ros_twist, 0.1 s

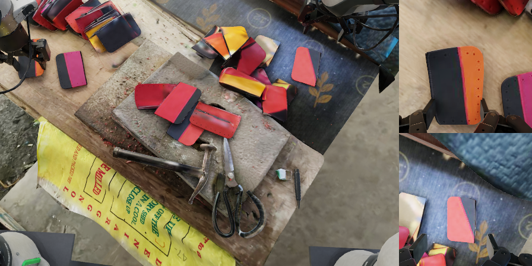R 579 -307 123, 0 0 -100, -20 -98 0, 84. L 502 446 15, -3 0 -100, 12 -99 0, 65. Camera -1 1 876, 37 -2 -93, 5 -100 4

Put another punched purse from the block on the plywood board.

right_twist: {linear: {x: 0.000, y: 0.000, z: 0.000}, angular: {x: 0.00, y: 0.00, z: 0.00}}
right_gripper: {position: 0.084}
left_twist: {linear: {x: -0.003, y: 0.002, z: -0.002}, angular: {x: 0.00, y: 0.00, z: 0.00}}
left_gripper: {position: 0.046}
